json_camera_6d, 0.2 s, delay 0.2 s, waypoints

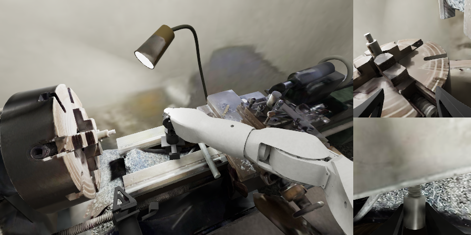R -12 172 826, 6 80 59, -99 10 -4, 24. L -191 250 569, -48 -69 54, -27 70 66, 61. Base. Camera 682, 0 -69 -73
{"right": {"position": [-0.012, 0.172, 0.826], "rotation": [0.094, 0.588, -0.804, -0.994, 0.103, -0.041], "gripper": 0.024}, "left": {"position": [-0.191, 0.250, 0.569], "rotation": [0.835, -0.167, 0.524, -0.274, 0.701, 0.658], "gripper": 0.061}, "base": [0.000, 0.000, 0.000]}

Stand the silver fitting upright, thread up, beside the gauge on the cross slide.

{"right": {"position": [-0.012, 0.165, 0.822], "rotation": [0.094, 0.588, -0.804, -0.994, 0.103, -0.041], "gripper": 0.000}, "left": {"position": [-0.191, 0.246, 0.565], "rotation": [0.838, -0.168, 0.519, -0.269, 0.701, 0.661], "gripper": 0.061}, "base": [0.000, 0.000, 0.000]}
